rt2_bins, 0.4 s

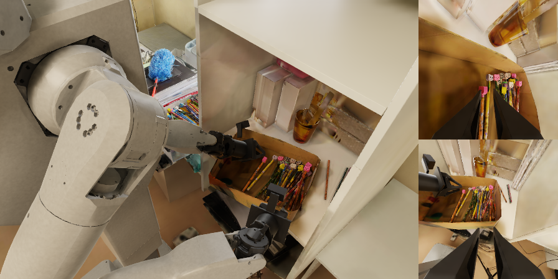R 287 -379 342, 85 18 -50, 25 -96 9, 26. L 478 -188 256, 74 -40 -54, 13 -70 70, 23. Camera -124 -527 1053, 48 48 -73, 70 -71 0

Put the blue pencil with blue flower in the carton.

0 128 128 128 128 128 128 177 129 129 139 128 128 128 187
